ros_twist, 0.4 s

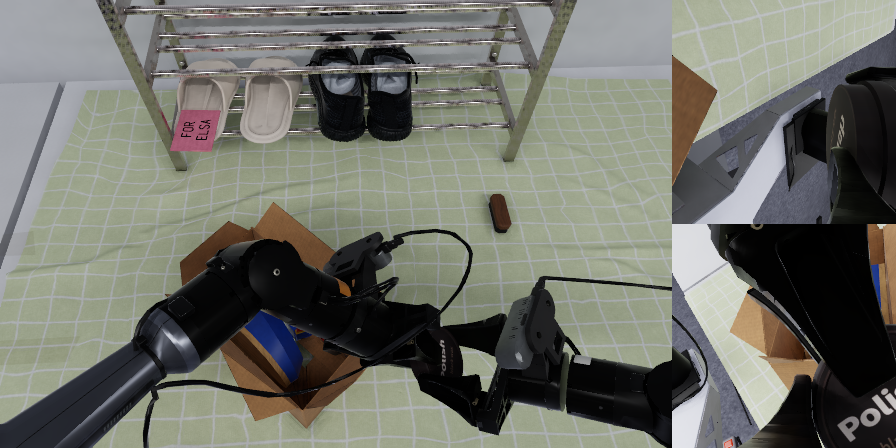R 185 -72 221, 35 83 -44, 80 -50 -32, 70. L 186 -48 232, -13 -73 -67, -10 -67 74, 23. Camera 6 50 777, 54 -2 -84, -3 -100 0

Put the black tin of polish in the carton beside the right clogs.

right_twist: {linear: {x: 0.000, y: 0.000, z: 0.000}, angular: {x: 0.00, y: 0.00, z: 0.00}}
right_gripper: {position: 0.035}
left_twist: {linear: {x: 0.002, y: 0.005, z: 0.004}, angular: {x: 0.00, y: -0.02, z: 0.00}}
left_gripper: {position: 0.000}
